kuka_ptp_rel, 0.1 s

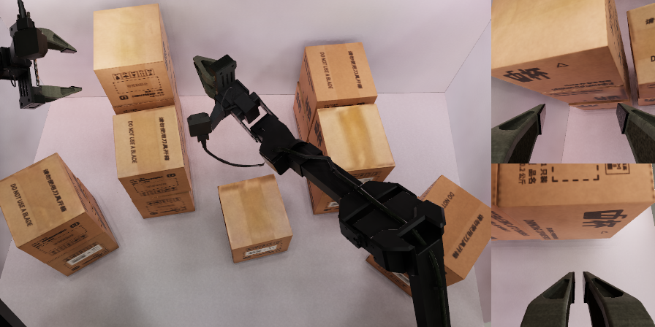R joints 31 35 -8 -15 -27 -78, 570 94 307, 77 64 -2, 2 1 100, 6. L joints 20 24 -22 134 -79 -67, 530 333 331, 39 -61 -69, -91 -16 -37, 69. Camera 11 1 985, 44 0 -90, 0 -100 0

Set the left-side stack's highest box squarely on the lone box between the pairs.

R: PTP_REL {A1 0.09, A2 1.12, A3 -2.17, A4 -0.14, A5 0.84, A6 0.33}
R: GRIP(5.8)
L: PTP_REL {A1 -0.30, A2 1.63, A3 -3.03, A4 0.28, A5 -0.78, A6 -1.40}
